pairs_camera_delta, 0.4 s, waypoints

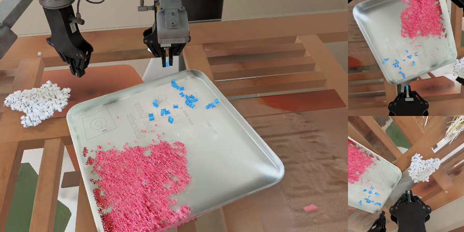R -185 -88 587, 2 67 74, -83 -40 38, 6. L -14 -113 628, 0 68 73, -100 7 -6, 6. Camera 432, -1 -67 -74

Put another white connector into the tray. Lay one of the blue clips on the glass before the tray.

R: position x=+41 y=+41 z=-20 rotation rx=-0.2 ry=-0.1 rz=+0.1 grip=-6 | L: position x=-15 y=-3 z=+21 rotation rx=-0.1 ry=-3.8 rz=-4.7 grip=-6
